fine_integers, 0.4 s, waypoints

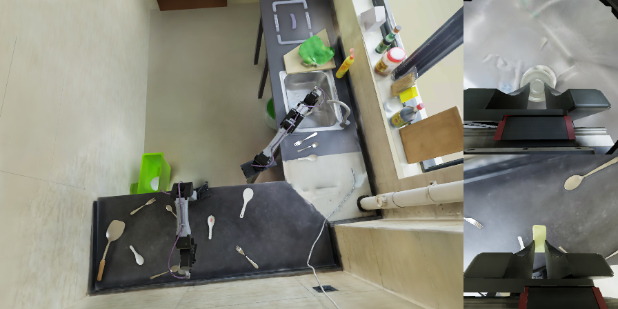R 291 -348 152, 33 -20 -92, -50 -87 1, 20. L -286 800 -99, -33 63 -71, 89 46 0, 33. Camera 242 -78 1632, -23 11 -97, 42 91 0
29094,-34823,15165,28800,-7683,5719,2028,-28571,80046,-9941,-12594,-20641,-5215,3287

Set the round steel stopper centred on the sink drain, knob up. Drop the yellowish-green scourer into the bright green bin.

25662,-39845,15165,27991,-9583,5592,1786,-28305,80143,-12741,-12507,-20663,-5354,0
